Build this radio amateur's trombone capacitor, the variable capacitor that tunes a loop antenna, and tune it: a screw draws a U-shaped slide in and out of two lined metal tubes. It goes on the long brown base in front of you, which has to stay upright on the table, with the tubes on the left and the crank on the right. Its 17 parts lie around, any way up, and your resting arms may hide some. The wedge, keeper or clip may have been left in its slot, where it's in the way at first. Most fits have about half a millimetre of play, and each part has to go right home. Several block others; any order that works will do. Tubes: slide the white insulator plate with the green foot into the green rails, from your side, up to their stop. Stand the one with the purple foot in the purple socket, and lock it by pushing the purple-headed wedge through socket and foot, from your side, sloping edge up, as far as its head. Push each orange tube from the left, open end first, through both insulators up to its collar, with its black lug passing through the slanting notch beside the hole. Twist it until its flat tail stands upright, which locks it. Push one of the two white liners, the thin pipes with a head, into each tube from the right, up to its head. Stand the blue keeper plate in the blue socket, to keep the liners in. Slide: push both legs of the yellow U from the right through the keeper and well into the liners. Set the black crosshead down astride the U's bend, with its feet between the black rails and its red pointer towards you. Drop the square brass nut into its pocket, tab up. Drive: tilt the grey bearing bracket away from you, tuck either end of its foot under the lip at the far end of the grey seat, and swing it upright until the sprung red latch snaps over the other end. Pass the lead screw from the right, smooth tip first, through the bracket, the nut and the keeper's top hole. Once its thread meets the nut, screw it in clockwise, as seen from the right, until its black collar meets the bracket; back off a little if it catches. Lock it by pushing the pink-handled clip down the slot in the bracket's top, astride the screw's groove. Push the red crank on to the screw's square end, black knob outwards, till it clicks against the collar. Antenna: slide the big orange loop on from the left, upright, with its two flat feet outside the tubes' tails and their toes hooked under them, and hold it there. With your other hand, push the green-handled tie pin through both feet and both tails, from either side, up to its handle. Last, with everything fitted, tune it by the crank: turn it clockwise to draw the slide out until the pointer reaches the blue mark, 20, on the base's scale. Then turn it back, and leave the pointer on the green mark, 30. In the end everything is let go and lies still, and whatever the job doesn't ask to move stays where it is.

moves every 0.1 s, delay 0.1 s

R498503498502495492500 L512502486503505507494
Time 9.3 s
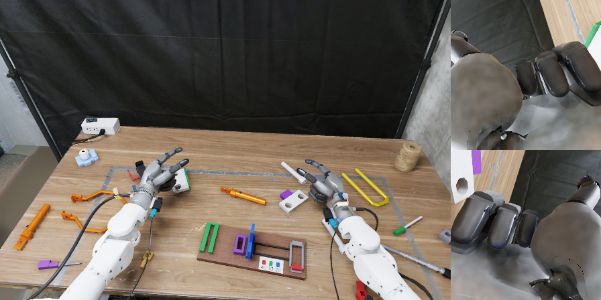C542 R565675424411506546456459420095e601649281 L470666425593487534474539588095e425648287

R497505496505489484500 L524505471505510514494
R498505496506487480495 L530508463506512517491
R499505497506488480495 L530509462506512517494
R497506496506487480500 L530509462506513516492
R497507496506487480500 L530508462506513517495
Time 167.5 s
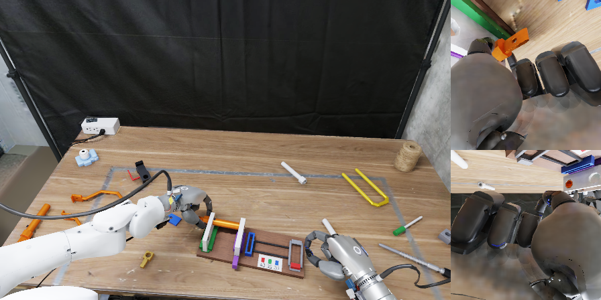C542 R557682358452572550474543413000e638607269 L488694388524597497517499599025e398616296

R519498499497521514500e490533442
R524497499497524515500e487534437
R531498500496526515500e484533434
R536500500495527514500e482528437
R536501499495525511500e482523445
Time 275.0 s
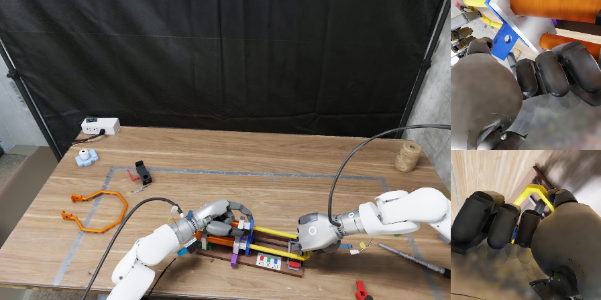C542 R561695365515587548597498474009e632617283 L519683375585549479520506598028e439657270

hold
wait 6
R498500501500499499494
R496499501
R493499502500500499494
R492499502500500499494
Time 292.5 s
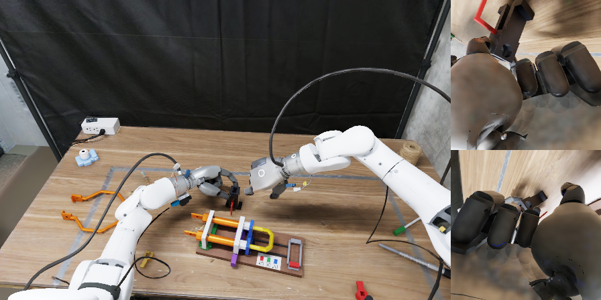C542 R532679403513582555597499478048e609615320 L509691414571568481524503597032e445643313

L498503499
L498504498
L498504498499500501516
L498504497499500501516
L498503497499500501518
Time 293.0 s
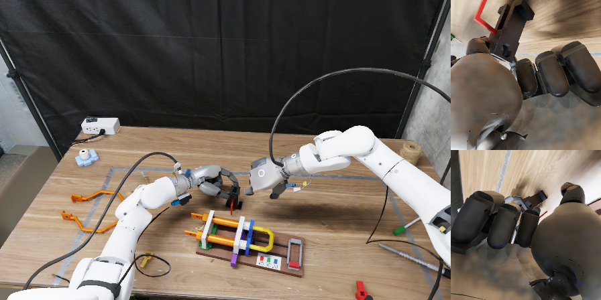C542 R532679403513582555597499478048e609615320 L509691414570568480524503597041e445642313

L498502498500500501511
L491495501500499500506
L485490502
L477484503501499501500
L472481502501499503500
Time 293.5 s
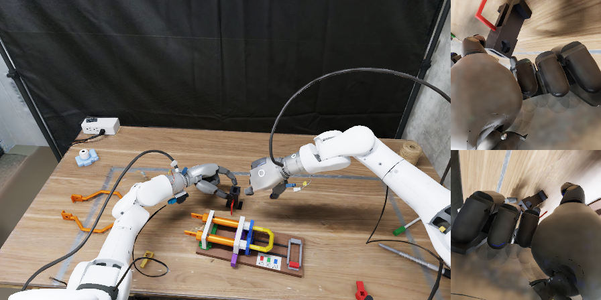C542 R532679403513582555597499478048e608615321 L505687414570569481524503597050e442644309

R484501501 L461481492503496510500
R468503503e484502510 L453484482506493517500
R457503502 L449497473508491521500
R458504502 L449509469507491522500
R459504503 L452518469506492521500
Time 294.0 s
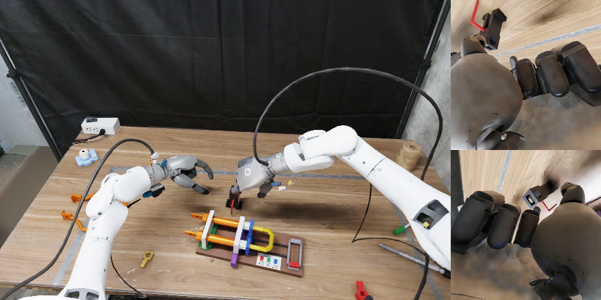C542 R520680405513582555597500477048e603615324 L485680410553584495513498599050e434649295

R458504503 L455521471506492520500e478504449
R474503501 L455523470507494520500e477499450
R490502500 L454524467507497522500
L460519467507500522500
L465513470507503520500
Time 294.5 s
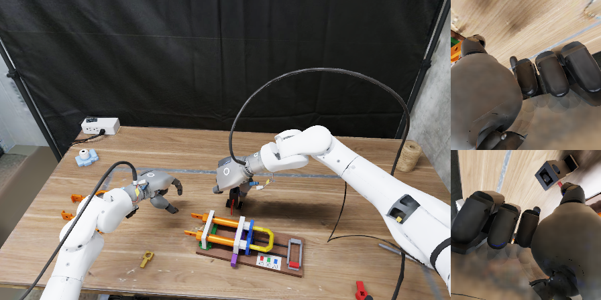C542 R508681406513582555597500478048e594616328 L462688399519597513505485599050e424650273

L472508473507506518500
L474506475506507518500
L476503476506508518500
L477501476507510518500
L478499475507511518500
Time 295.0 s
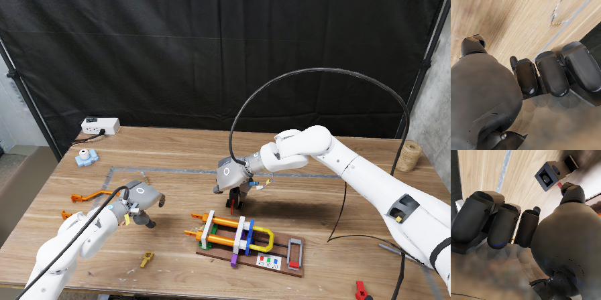C542 R508681406513582555597499478048e594616328 L447689388488595530525473593050e414643258

L479499474506512518500
L482499475505513517500
L484500475505513516500
L487500475505515515500
L489501474505516514500e482471482
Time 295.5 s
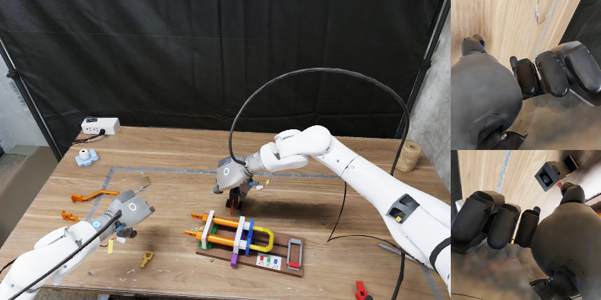C542 R508681406513582555597499478048e594616328 L439687379473585545550472582051e405634249

L492502473504518513492
L495503472503519513492
L500503472502520511490
L504502473501521509494
L505504475500521508491
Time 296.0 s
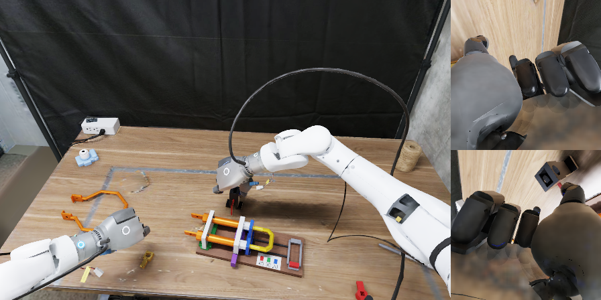C542 R508681406513582555597499478048e594616328 L437686368475574562579478558041e398621244

L505505476500520508494
L505508477500520508493
L506510477500521508500
L507517476500523508500
L508522474501524509500
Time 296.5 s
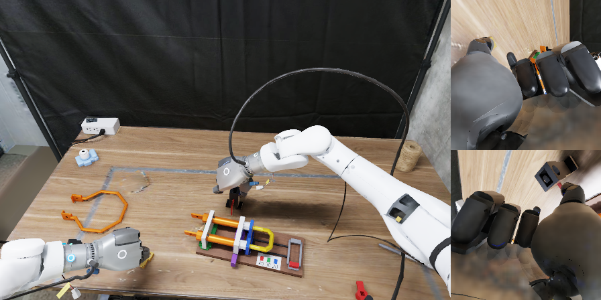C542 R508681406513582555597499478048e594616328 L441688356493569572598490519028e392611247

L508528473500524508500
L509530474500523507500e491484522
L504520484499513505500e494488516
L500509492499504502500
L499503497
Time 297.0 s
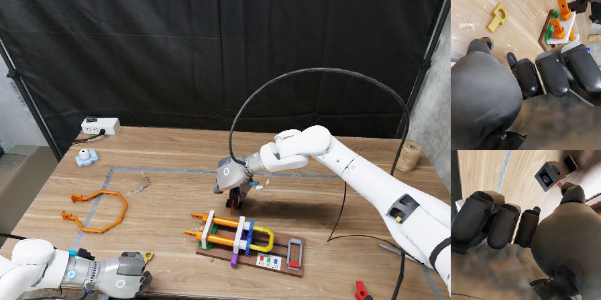C542 R508681406513582555597499478048e594616328 L444698348507568573600500491028e390606253

L499502498
L499502498
L499502498
L499502499
L499502499
hold
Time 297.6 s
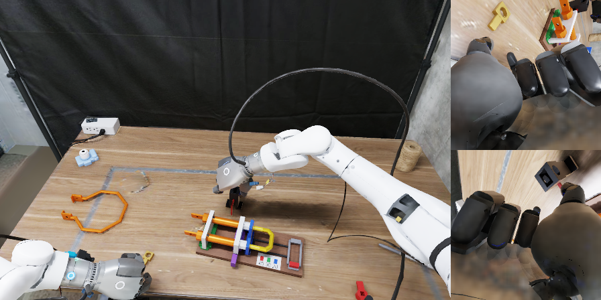C542 R508681406513582555597499478048e594617328 L444698347507568573600500491028e390606255

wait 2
R503511506501500501500 L498508510500502501500
R506519511 L497514518500504501500
R506518507 L497510519500503500500
R503516505 L498506518
R501513507500501500500 L500506516
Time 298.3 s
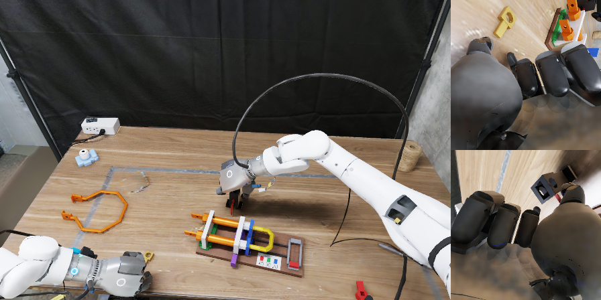C542 R510687410513582556597500477048e593617328 L443703351509569572599500488028e390607261

R502513508 L500506514501501500500
R501509505 L500504511
R500507504 L500503509
R500506504 L501502507
R500506504 L501502507
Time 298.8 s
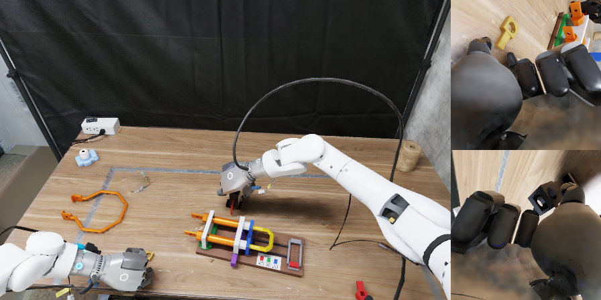C542 R511692413514581556597500476048e590617329 L444706356510568573599500487028e390611265

R500505503 L500503506
R500503502500500500486 L499502504500500501485
R500502501500500500486 L499502502500500501485
R499501500500499501476 L499502501500500500494
R499500499500499501483 L500503501
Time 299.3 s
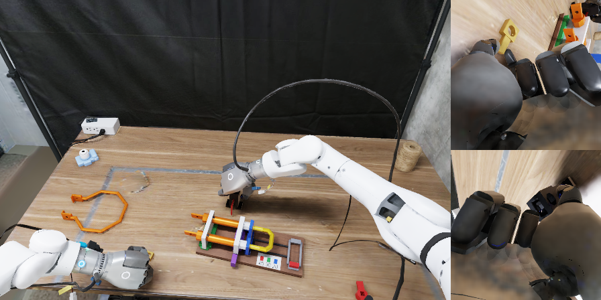C542 R511694414514581556597500476032e589617330 L444707357510568573599500486012e391612266

R500500500500500500475 L499503501
R500500500499500500475 L499503500
R500500500499500500475 L499502499
L499502499
L499502499
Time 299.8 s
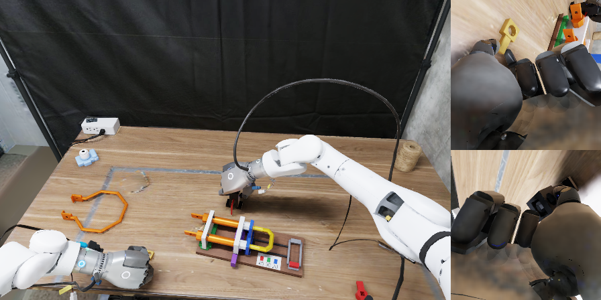C542 R511694415514582556597500477028e588616330 L444707358511568573599499486012e391613267

L499502499
L499502499
L499502499499499501488
L499502499499499501488
L499502499499500501492
L499502498500500500493
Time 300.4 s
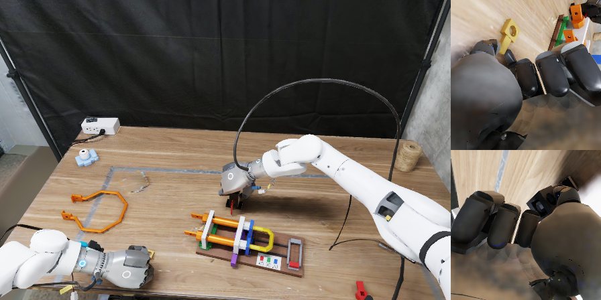C542 R511694414514582556597500477028e588616330 L444707358510568573599500487010e391613267

L499502498500500500493
L499502498
L499502498
L499502498
L499502498
L499502498
L499502498
L499502499
L499502499
R500485499 L500487499498499500493
R500470499 L501471500497498499493
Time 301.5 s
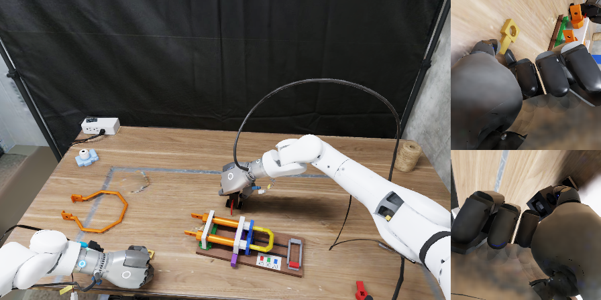C542 R511694414514582555597499477028e589616330 L444707358510568573599500487010e391612267

R504456499 L509464505495496496493
R508449498 L515466508492493494493
R512447491 L521469510488490492493
R514446486 L525466515487488490493e503512509
R519452479 L529465519485485489493e507522512
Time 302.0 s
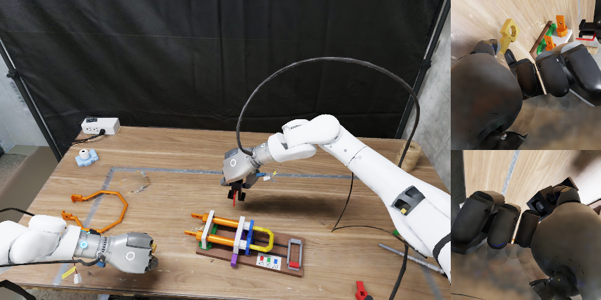C542 R514671407513583555597499477028e598613328 L450694358506582557599489505010e390609269

R523460473 L533464522484482486493
R528471466 L529468522488486488493
R529477463 L521475519490489491493
R530486462 L520479516490489491493
R529492463 L521479516489488490493
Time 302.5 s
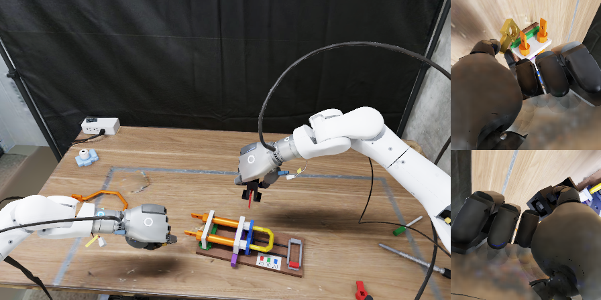C542 R523657392513582555597500478028e613611319 L462684362509593536592478532010e393617275

R529507464 L522480515488487490493
R527518465 L522481515487487490493
R522532470 L523482515487486490493
R517539476 L523483515486486490493
R511542485 L523483513486486490493
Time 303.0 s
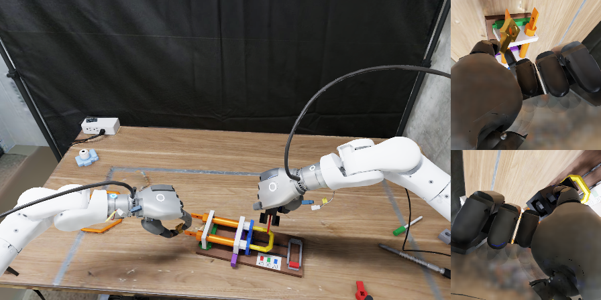C542 R535666374513582556597500477028e626613303 L474675368521597513575476562010e396622279

R507540490 L524483512486487490493
R503523495 L523484511486487490493
R502509498 L523484510487488490493
R501500502 L522485509488488490493
R501499502 L522486509488489491493
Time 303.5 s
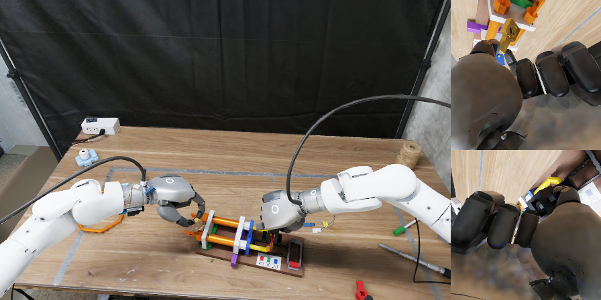C542 R536677371513582556597500477028e627616297 L483670372534594496556484581010e398625280

R501499502 L525486509486487489493
R501499502 L529484511483485488493
R501499502 L530486510482484487493
R501499502 L530489510483484487493
R501500502 L529490510484485488493
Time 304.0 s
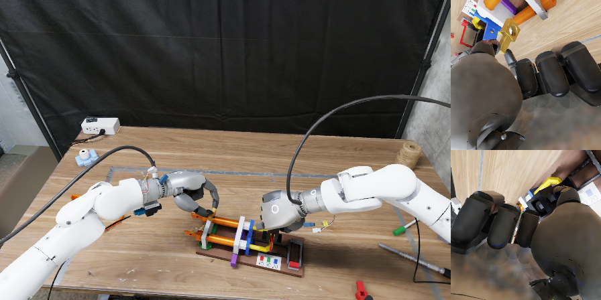C542 R536677371513582556597500477028e627616297 L496665377555581480528504596010e403633279

L528492508485487488493
L518492505492493492493
L508493502498498497493
L502494502
L501494502
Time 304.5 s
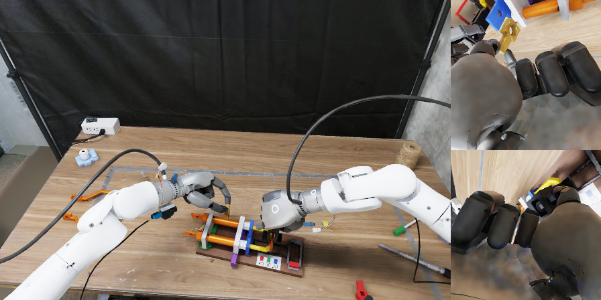C542 R536677372513582556597500477028e627616297 L503665379565572476518516597010e408638280

L501495501
L501495501
L501495501
L500496502
L500496502
L500496501
L500497501
L500497501
L500497501
L500497501
L500497501
L500497501
L500498501
hold
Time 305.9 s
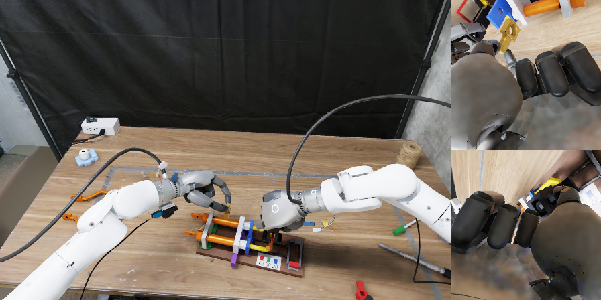C542 R537677372513582556597500477028e627616297 L504664379565572476518516597010e408638280

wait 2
R500504500
R500508500
R500513499
R499515498
R498516497
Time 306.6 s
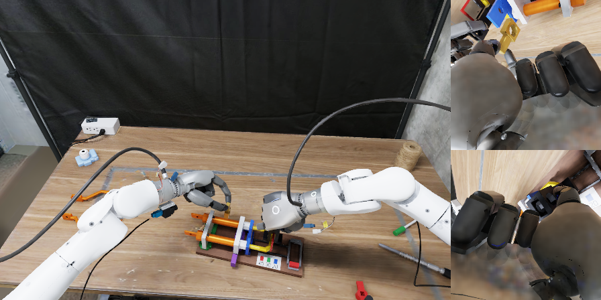C542 R537680373514581556597500477028e627617296 L504663379565572476518516597010e408638280

R498515497
R498513497
R498508497
R498507497
R498508498
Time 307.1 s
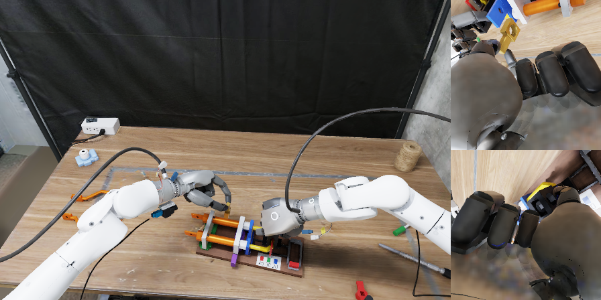C542 R537685372514582556597499477028e626619296 L504663379565572476518516597010e408638280

R498509498
R498509497
R498508498
R498505498
R497502498
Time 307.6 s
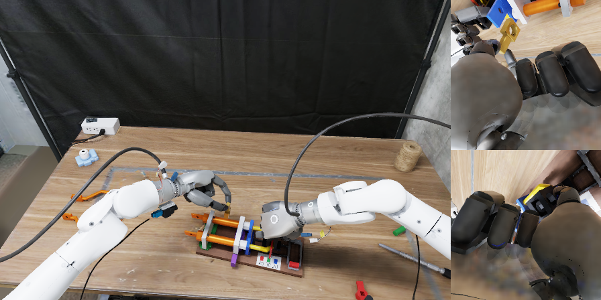C542 R537688372514582556597499477028e626620295 L504663379565572476518516597010e408638280

R497501498
R498501498
R498501498
R498501498
R498501498
R499501498
R498501498
R499501498
R499501498
R499500499
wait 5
R499501499
R499502498
R499502498
R499502498
R500502499
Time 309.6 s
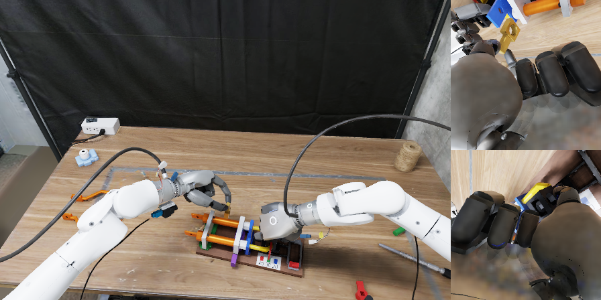C542 R537689372514582556597500477028e626621295 L504663379565572476518516597010e408638280

R500502499
R500504499
R500505499
R500506499
R500506499
R500505499
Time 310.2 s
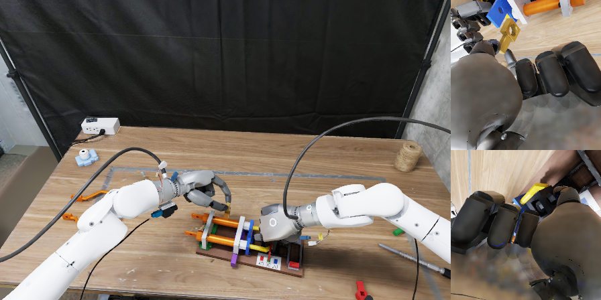C542 R537690372514582556597500477028e626621295 L504663379565572476518516597010e408638280

R500503499
R500503499
R500503499
R501503499
R501503499
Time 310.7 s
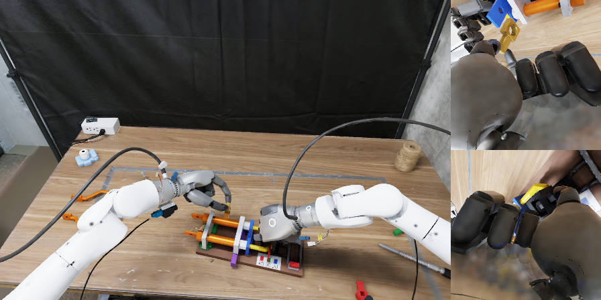C542 R536690372513582556597500477028e625621295 L504663379565572476518516597010e408638280

R501503499
R501503499
R501503499
R501503499
R501502499
R502502499
R502502499
R501502499
R500501499
R499500500
R500500500500500500507
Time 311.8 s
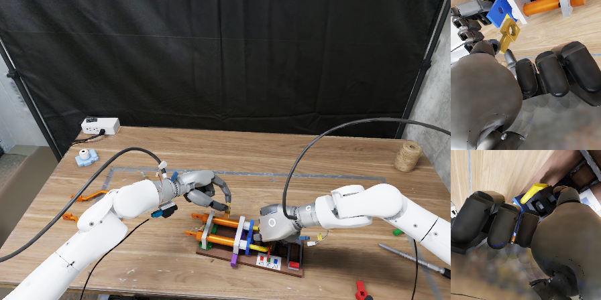C542 R536690372513582556597500477028e625622295 L504663379565572476518516597010e408638280

hold
R502500499500500500519
R502500499500500500519
R502499499500500500514
R501497499500500500506
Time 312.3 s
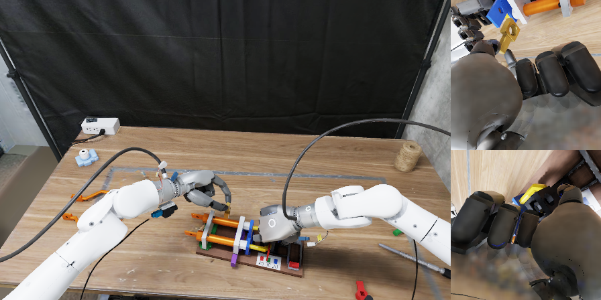C542 R536691371513582556597500477042e626621294 L504663379565572476518516597010e408638280

R499488493
R498479487
R501473488502502500500
R505472491502503500500
R522476507502512501500 L515500497
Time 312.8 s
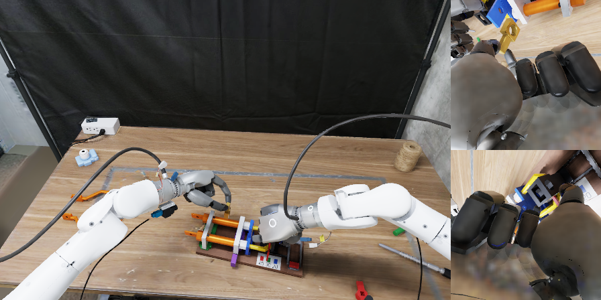C542 R536682366514582555597500475044e629617291 L504663379565572476518516597010e409639280

R538480523502519502500 L529500494500499500493
R550490532502524501500 L539500491
R550496532502524501500 L540499490500499499493
R547501530502523502500 L540499491
R546504529502522502500e503504482 L541499490501500499493
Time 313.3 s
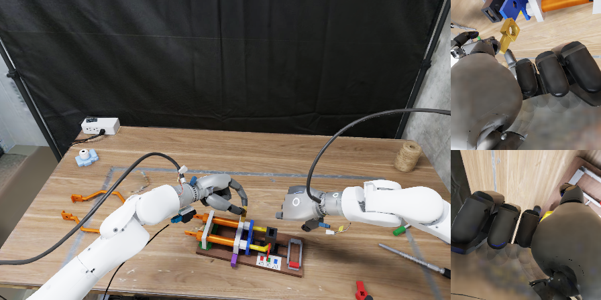C542 R556677379531581550580506441044e635611283 L519664376566572478515516598010e414643282

R548505527502523501500e500510483 L540499491501500500493
R549505526501524502500 L539499491500499500493
R549504523501524502500 L533503492
R550504520501524502500 L526507493
R550503514500523502500e497512488 L514516496
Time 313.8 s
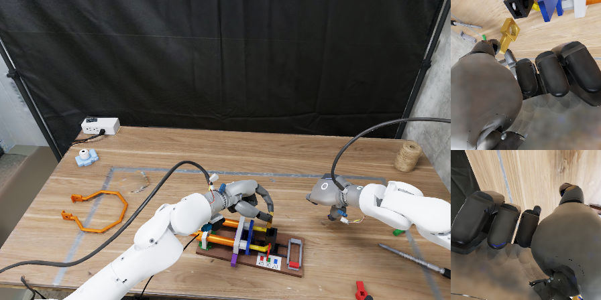C542 R578680390545581537553509416044e635613277 L533665372566572480514515598010e422647285

R552503512499523501500e496515489 L506522498
R552502511500524502500 L501517499
R553500511500524502500 L501509498
R553501510500523502500 L501502499
R553501510500523502500
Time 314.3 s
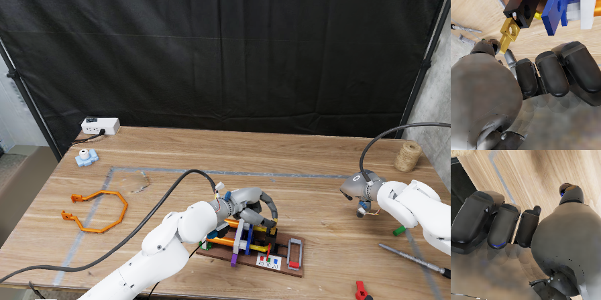C542 R604682395554583516515509402044e634618273 L536671372566572480514515598010e424649284

R552501508500524502500
R550500507500524502500e491514507
R549499505500523502500
R549500502499523502500
R549500500499524502505
